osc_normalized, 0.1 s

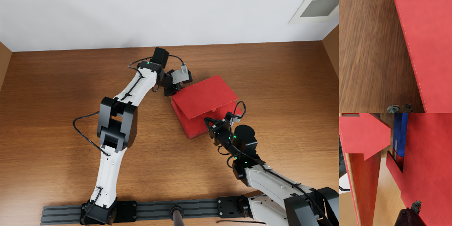R 311 -130 101, 79 48 -37, -32 -19 -93, 0. L 484 -47 38, 4 -66 -75, -99 -11 4, 0. Camera 68 20 797, 37 -1 -93, -4 -100 -1

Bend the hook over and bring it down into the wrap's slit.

[0.013, 0.005, 0.006, 0.003, -0.003, -0.003, 1.00, 0.000, 0.000, 0.000, 0.000, 0.000, 0.000, 1.00]
